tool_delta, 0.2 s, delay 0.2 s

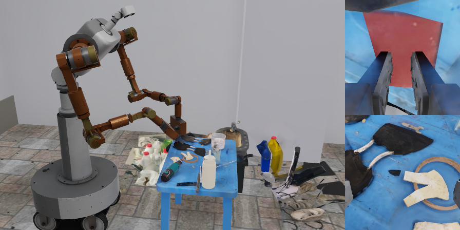R 43 800 1771, 67 70 23, 32 -1 -95, 69. L 37 895 1967, 1 100 0, 41 0 -91, 11. Camera 910, 0 34 94, 100 0 0

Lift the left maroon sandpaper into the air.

R500500500500500500501 L510498482501499500547
